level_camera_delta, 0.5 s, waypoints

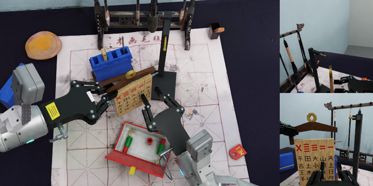R 27 644 283, -50 -15 85, 86 -1 51, 27. L -57 565 260, 84 23 49, 50 1 -87, 8. Camera 808, 0 91 41, 100 0 0

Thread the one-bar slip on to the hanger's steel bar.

R513503480500500500501 L500500500500500500492
